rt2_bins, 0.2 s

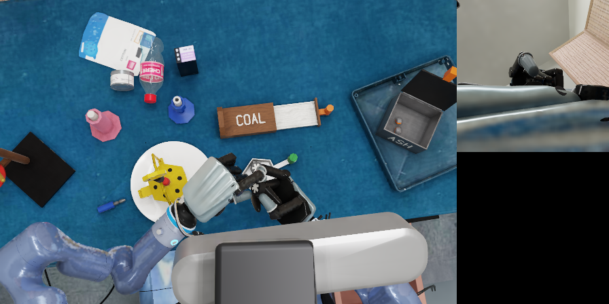R 306 -64 269, 24 59 77, 86 23 -45, 28, tips -34 82 131, -31 133 132, -28 83 92, -42 84 79, -72 97 92. L 304 -46 280, -3 -84 -53, 49 -48 73, 40, tips 18 77 125, 15 139 128, 15 85 84, 29 85 71, 58 99 87. Camera 239 3 1121, 16 -1 -99, -6 -100 0

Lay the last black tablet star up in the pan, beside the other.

0 128 128 128 128 128 128 255 128 128 128 128 128 128 128 128 128 128 128 128 128 128 128 128 125 126 128 128 128 125 128 128 128 128 128 128 128 128 128 128 128 128 128 128 128
